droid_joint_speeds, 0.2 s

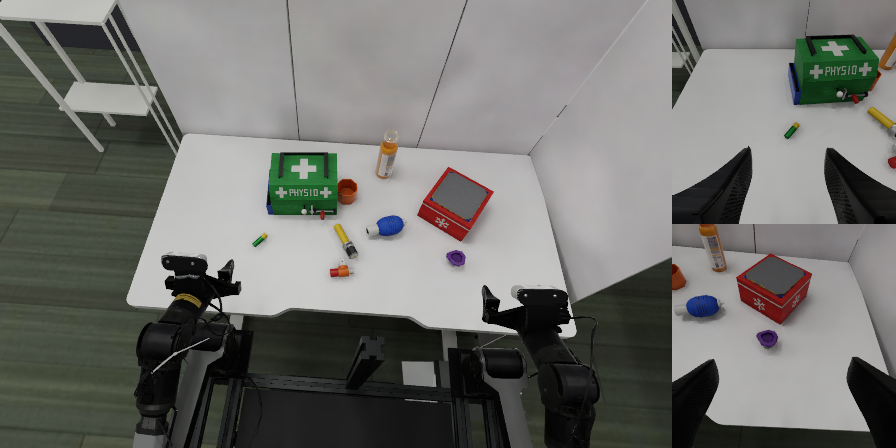R joints 3 10 -33 -3 62 -2, 122 -310 258, 83 1 -56, 6 -100 7, 99. L joints -1 7 -26 0 55 -2, 134 302 238, 83 -3 -55, -1 -100 4, 52. Camera -136 40 961, 48 2 -88, 8 -100 2

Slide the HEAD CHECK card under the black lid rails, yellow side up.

[0.15, 1.25, -0.58, -0.09, -0.33, 0.09, 0.00, 0.03, 0.99, 0.16, 0.04, -1.26, 0.03, 0.75]
